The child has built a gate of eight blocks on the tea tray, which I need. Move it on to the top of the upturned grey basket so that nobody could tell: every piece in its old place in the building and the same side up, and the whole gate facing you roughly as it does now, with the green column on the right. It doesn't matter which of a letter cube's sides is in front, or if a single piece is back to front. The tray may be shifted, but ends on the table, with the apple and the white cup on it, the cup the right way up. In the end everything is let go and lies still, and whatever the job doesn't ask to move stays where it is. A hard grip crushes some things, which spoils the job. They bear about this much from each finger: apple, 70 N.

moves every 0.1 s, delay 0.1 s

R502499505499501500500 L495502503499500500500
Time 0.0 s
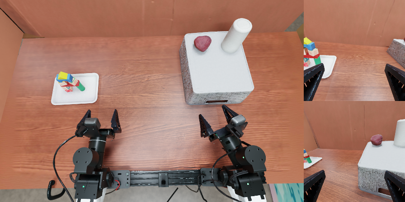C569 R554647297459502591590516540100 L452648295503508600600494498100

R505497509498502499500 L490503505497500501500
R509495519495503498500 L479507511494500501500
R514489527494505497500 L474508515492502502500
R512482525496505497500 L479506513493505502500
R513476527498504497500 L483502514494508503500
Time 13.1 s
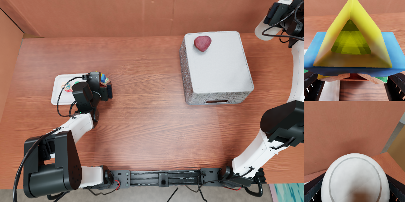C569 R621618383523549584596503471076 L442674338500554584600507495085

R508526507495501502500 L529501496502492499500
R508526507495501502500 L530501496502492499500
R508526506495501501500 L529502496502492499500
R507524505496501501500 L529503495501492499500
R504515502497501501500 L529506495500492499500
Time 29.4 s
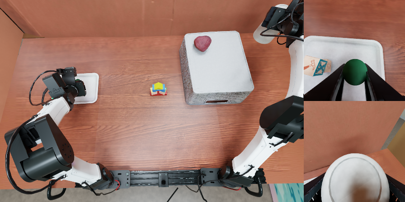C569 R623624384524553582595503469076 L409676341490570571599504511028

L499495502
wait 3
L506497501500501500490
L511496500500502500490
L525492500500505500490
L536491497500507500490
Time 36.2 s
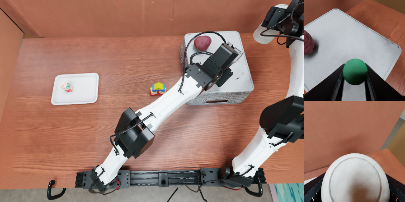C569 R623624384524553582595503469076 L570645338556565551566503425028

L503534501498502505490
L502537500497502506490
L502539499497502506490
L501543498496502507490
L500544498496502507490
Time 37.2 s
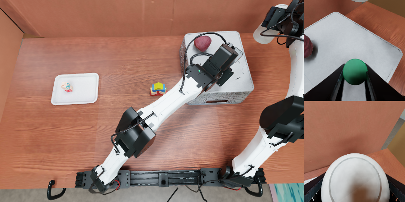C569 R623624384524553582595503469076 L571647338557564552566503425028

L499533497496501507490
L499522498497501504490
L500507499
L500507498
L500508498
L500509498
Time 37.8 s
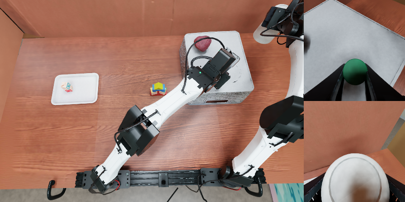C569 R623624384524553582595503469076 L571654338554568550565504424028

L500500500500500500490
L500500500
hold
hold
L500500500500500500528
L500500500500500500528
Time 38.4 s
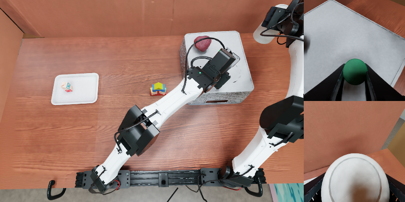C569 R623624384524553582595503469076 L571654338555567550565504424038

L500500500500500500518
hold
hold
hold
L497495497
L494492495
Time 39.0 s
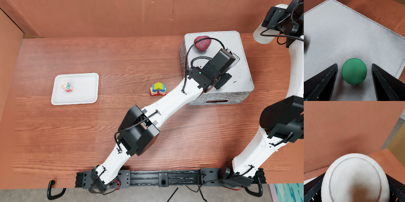C569 R623624384524553582595503469076 L571654338554568549565504424056

L486482488
L480465482
L470451483504497496510
L463444486506493494510
L467451492506492493505
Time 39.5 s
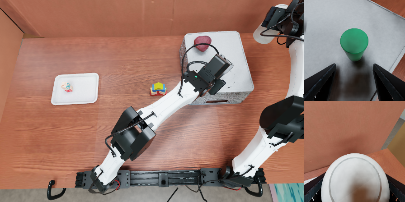C569 R623624384524553582595503469076 L563655331551572547564504424065

L464466499505489494500
L458479503505485496500
L449486506504482497500
L459481509504484497500
L460477511505484495500
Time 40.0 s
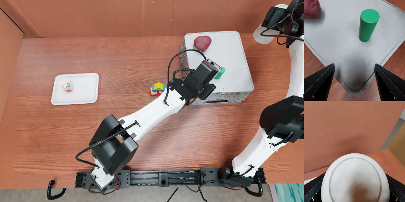C569 R623624384524553582595503469076 L549655328545572553573505431065

L457477510506483495500
L449481508506481496500
L460479509506484496500
L460479509506484495500
L457482508506483495500
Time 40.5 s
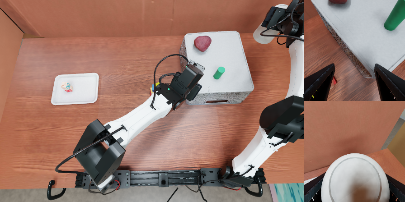C569 R623624384524553582595503469076 L537657329537571560582506443065

L448485507505480496500
L460481508506484496500
L460481508506484496500
L457483508506483496500
L449486507506480496500
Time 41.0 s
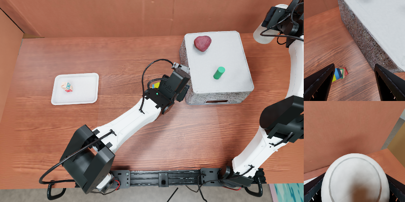C569 R623624384524553582595503469076 L522660329526571565590507456065

L460483508506484496500
L460483507506484496500
L457485506507483496500
L449488506507481497500
L460485506506484497500
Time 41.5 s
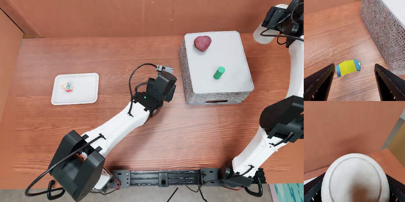C569 R623624384524553582595503469076 L507663330515570570596507472065

L460485506506484497500
L457486505507483497500
L449489505507481497500
L460487505507484498500
L461487504506484498500
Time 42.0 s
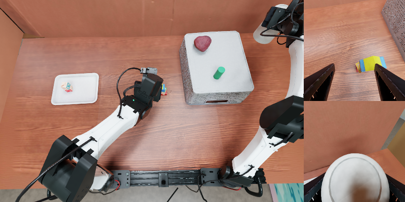C569 R623624384524553582595503469076 L493665331502570572599508489065

L458488504507483498500
L449489504507481498500
L460487504507484498500
L460487504507485498500
L458488504507484498500
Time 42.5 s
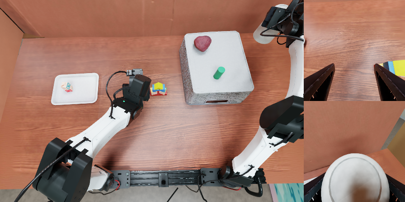C569 R623624384524553582595503469076 L480668332492569572600508504065

L449491503507481498500
L461489503507485499500
L461489502507485499500
L458489502507484499500
L449491501507481499500
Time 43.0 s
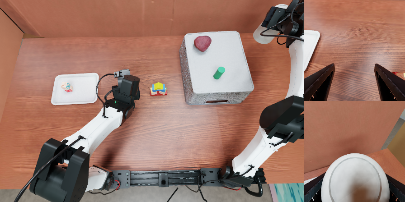C569 R623624384524553582595503469076 L465671332480569570598508520065

L461489501507485499500
L461489501507485500500
L458491502507484500500
L449493501506481500500
L461494500505485500500
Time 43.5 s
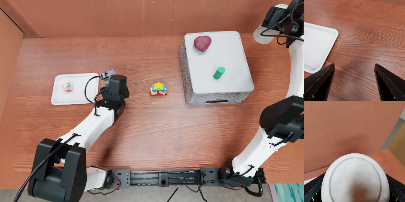C569 R623624384524553582595503469076 L450672333468567567593507537065

L461497499504485501500
L458501499504484501500
L449504498503482501500
L461502497503485501500
L462501497503486501500
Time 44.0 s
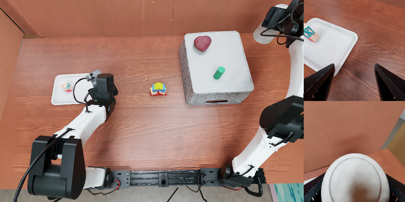C569 R623624384524553582595503469076 L435674333458566562586507551065

L459501498504484501500
L450503498503482501500
L462499499503485502500
L462494502505485502500
L458490506507484502500
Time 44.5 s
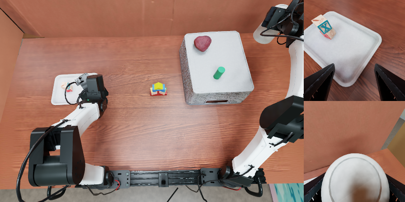C569 R623624384524553582595503469076 L423680332449568553578509563065

L451490506507482502500
L460489506507485502500
L466487506507487503500
L469486507507488503500
L469486507506488503500
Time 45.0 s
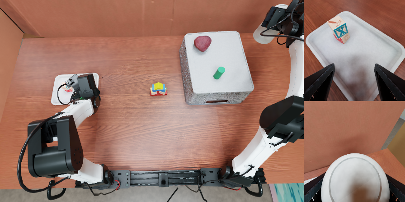C569 R623624384524553582595503469076 L411682332442567546568508573065

L472486506506489503500
L475485505506490503500
L478486504506491503500
L481485505506492503500
L482485505506493503500
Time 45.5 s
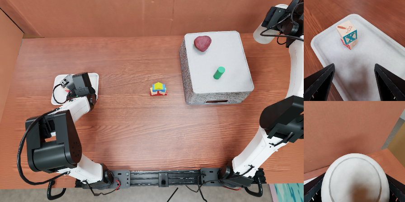C569 R623624384524553582595503469076 L405683332439567542563509577065

L481485506506493503500
L479485505506492503500
L480485505506492503500
L483484505506493503500
L486484505506494503500
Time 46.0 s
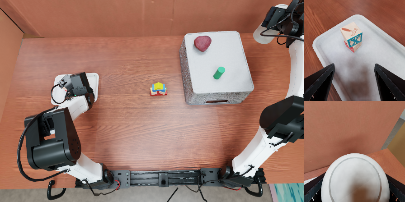C569 R623624384524553582595503469076 L402684332438567540560508579065

L487484505506494503500
L488484505506494503500
L487483505506495503500
L488483505506495503500
L490486504505496503500
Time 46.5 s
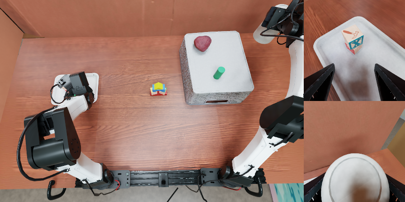C569 R623624384524553582595503469076 L400682333436565541559507581065

L494490502503497502500
L497493501
L498495501
L500497500
hold
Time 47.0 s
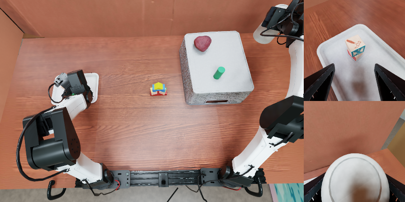C569 R623624384524553582595503469076 L399680334434563540556506583065

hold
hold
hold
hold
L500498501
L500498501
L500498501
L500498501
L500498501
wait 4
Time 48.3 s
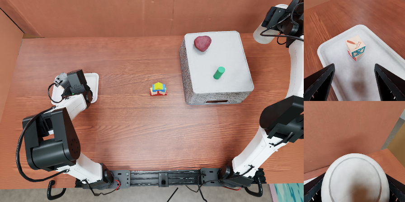C569 R623624384524553582595503469076 L399680334434563540556506583065

hold
L498503502
L495505504
L488513509
L483522514
L481533515497502499500
L483540512495502498500
L488535509495503498500
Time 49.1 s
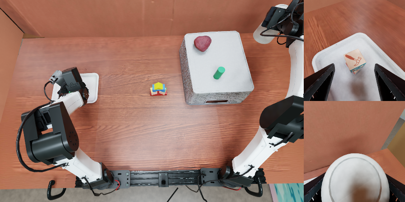C569 R623624384524553582595503469076 L391682339432561541554503584065

L492528508496503498500
L495524506496503498500
L496523505496503499500
L499522503496502499500
L501521501496502499500
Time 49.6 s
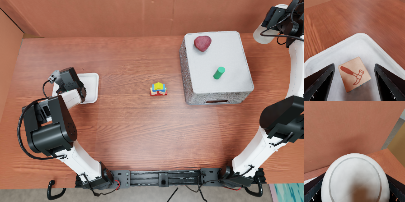C569 R623624384524553582595503469076 L387686342433561542555503584065

L502519500496502498500
L503518499496502498500
L503518499496502498492
L503519498496502499492
L502516498497501499484
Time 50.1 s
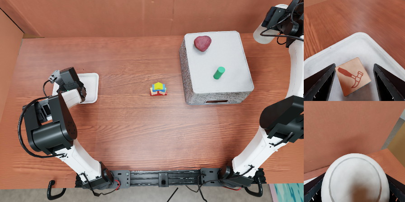C569 R623624384524553582595503469076 L388688342433562541555504583058

L502510499498501499484
L501505499499501499484
L501502499499500500484
L501502499500500500484
L501502499500500500485
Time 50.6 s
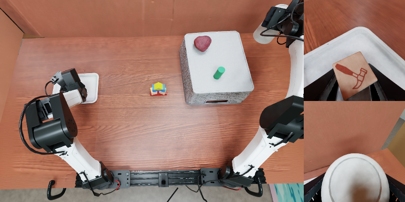C569 R623624384524553582595503469076 L388690342434563541556505583041

L501502499500500500492
L501502498499500500492
L500497500500500500492
L500492501501500500490
L503482502
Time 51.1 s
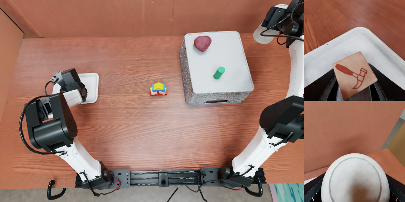C569 R623624384524553582595503469076 L388690342434563541556505583041

L506472503502500501490
L511464502
L512457503504499501490
L512457505505499502490
L508460506506498502490
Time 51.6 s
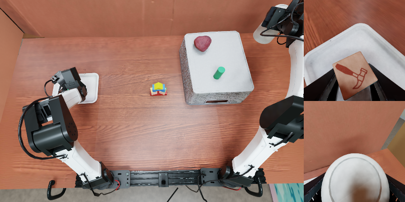C569 R623624384524553582595503469076 L392687340436567538558509581041

L502466506506498503490
L500470506506497503490
L499472506507497503490
L499472507507498503490
L499472507507498503490
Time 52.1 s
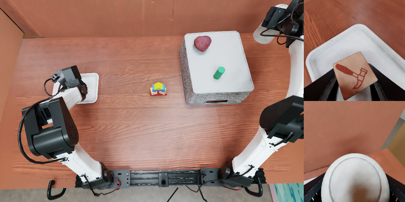C569 R623624384524553582595503469076 L393685339436568537558509581041

L499472507507498503490
L498475506506498503490
L499484504504498502490
L499495500
L500502499
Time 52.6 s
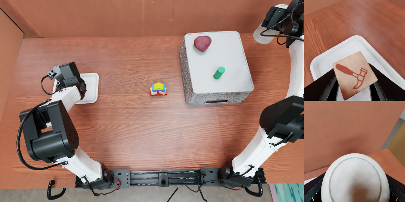C569 R623624384524553582595503469076 L392678342434563541556505583041

L500503499
L501503499
L501503499
L501503499
L500502500
L500502500
L500502500
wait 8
L506501500499502500490
L511500500499504500490
L526497499499508500490
L538494497499511500490
L535493495500510500490
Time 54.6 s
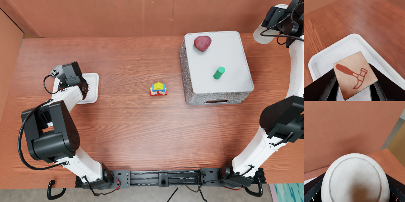C569 R623624384524553582595503469076 L398678342436563543560506580041

L536491496501511500490
L537492494500512499490
L543493493499514499490
L533494495500511499490
L534495494499511500490
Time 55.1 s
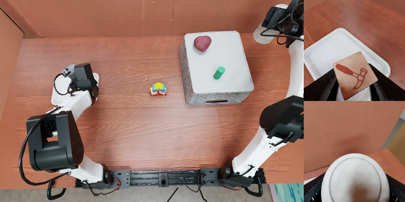C569 R623624384524553582595503469076 L413673342443562554571504570041

L537497492498512500490
L544496491498513500490
L533496493499510500490
L532496493499510500490
L535498491498511500490
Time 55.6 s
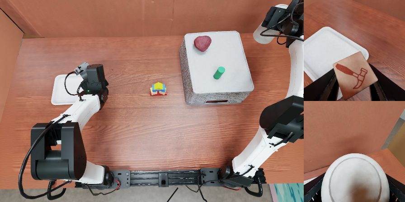C569 R623624384524553582595503469076 L427670342450562561579504561041

L542497490498513500490
L532497492498511500490
L531497492498511500490
L534498491498511500490
L542496491498513500490
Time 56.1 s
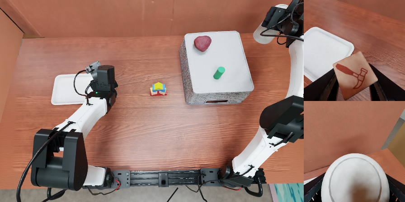C569 R623624384524553582595503469076 L442667341459562567587505549041

L532498491499511500490
L530498492499510500490
L533497492499511500490
L541496492498513500490
L531496493499510500490
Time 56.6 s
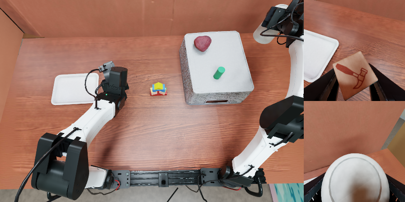C569 R623624384524553582595503469076 L457666339470563571594506535041

L531492495500510499490
L534488497501511499490
L543485498501514499490
L533484501502511499490
L533484501502511499490
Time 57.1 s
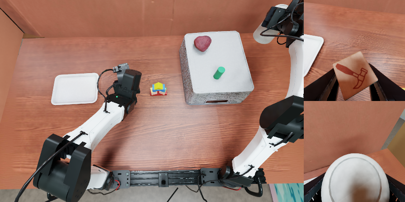C569 R623624384524553582595503469076 L471665338480564574598506521041

L536485499502511499490
L544484499502514499490
L534488499501511499490
L532490499500511499490
L536491499500511500490
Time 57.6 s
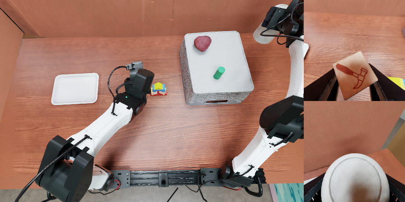C569 R623624384524553582595503469076 L484660337490563577599506508041

L545490499500514500490
L535495500499511500490
L533500499498511500490
L536500498498512501490
L545497498498514501490
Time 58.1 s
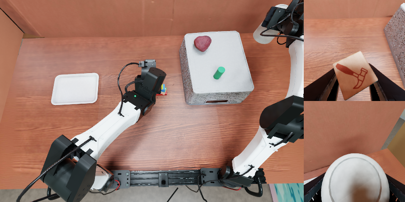C569 R623624384524553582595503469076 L498656336501562578600505495041

L535498498498511501490
L535498499499511500490
L537498498499512501490
L545498498498515501490
L535500497498512501490
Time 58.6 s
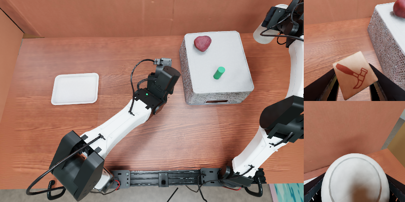C569 R623624384524553582595503469076 L514652336512562577598505480041

L535499498498512501490
L538499498498513501490
L547497498499515500490
L536499497499512500490
L535500496499512501490
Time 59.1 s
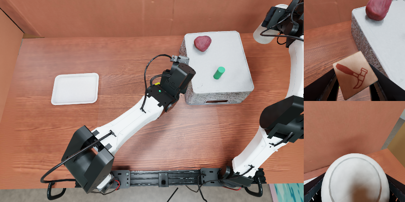C569 R623624384524553582595503469076 L528649335524562575594504467041

L538499497498513502490
L546497497499515501490
L537500496499512501490
L535504498498512501490
L533507500498511501490
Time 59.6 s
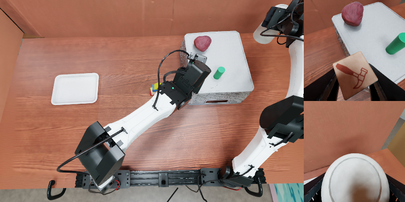C569 R623624384524553582595503469076 L541646334533562571589505455041

L535508502499511501490
L526509499498509501490
L520513500498507501490
L516514503498506501490
L516516505499505501490
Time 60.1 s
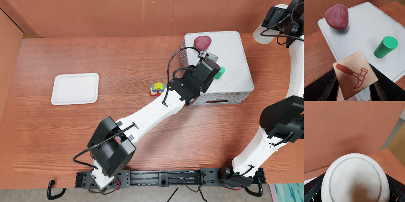C569 R623624384524553582595503469076 L550648336538563568585505448041

L515515504499505501490
L513513504499504500490
L512510504500504500490
L511509504500503499490
L510511504500503500490
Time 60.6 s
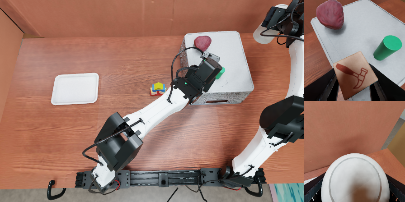C569 R623624384524553582595503469076 L553651338539563567584505447041

L509512504499503500490
L508510503499503500490
L506507502
L505505501
L505504501
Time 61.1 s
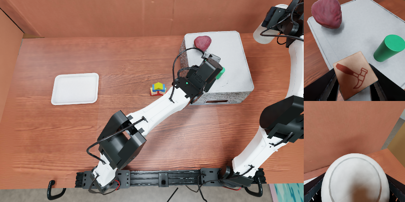C569 R623624384524553582595503469076 L554653338539564567584505446041

L505505501
L505505501
L504505501
L503504500
L502502500
hold
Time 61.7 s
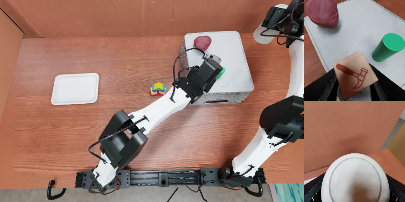C569 R623624384524553582595503469076 L555655338540564565583505444041

hold
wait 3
L500503501
L500506502
L500509503
L499511501
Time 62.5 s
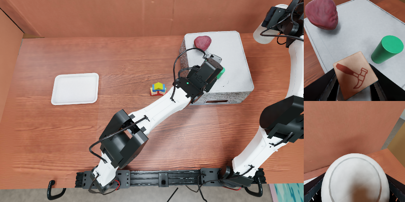C569 R623624384524553582595503469076 L556655339541563566583504444041

L499513500
L498510499
L496510498
L496511497
L496511497
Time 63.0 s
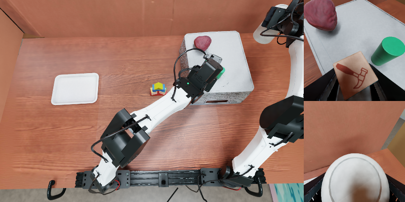C569 R623624384524553582595503469076 L557655339542562566583504444041

L496511497
L496511497
L496511497
L496509498
L497506499
L498503500
L499502500
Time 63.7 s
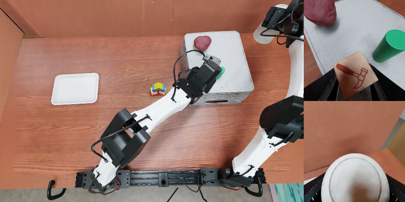C569 R623624384524553582595503469076 L556657339541564566583505444041

hold
hold
L499500500500500500534
L499500500500500500534
L499500500500500500520
